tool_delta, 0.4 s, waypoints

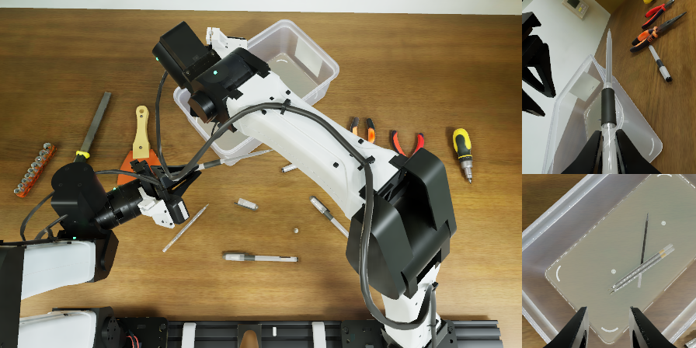R -50 577 366, 2 84 55, 100 3 -8, 27. L -110 606 235, 84 15 52, 25 74 -63, 9. Camera 747, 1 93 36, 100 -1 0

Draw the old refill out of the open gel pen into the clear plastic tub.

R473498457538489436501 L500499500500500500491
